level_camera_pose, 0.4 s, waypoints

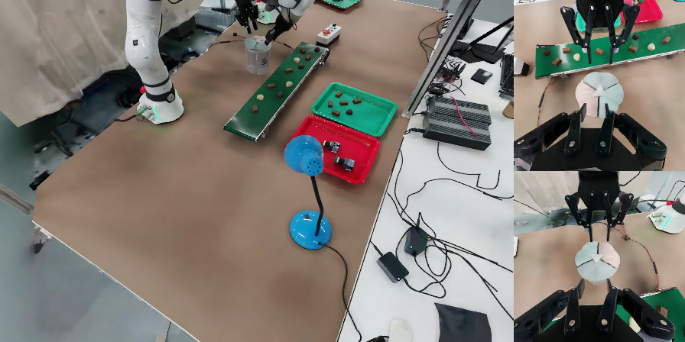R 54 672 1261, -43 82 38, 67 0 75, 50. L -35 666 1354, 31 91 -28, -68 0 -74, 42. Camera 861, -2 81 58, 100 2 0
R513668565457582538567500575050 L491666589531591472432500426042

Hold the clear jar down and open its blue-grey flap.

R514670567457582538567501574050 L491667587531591472433500426042
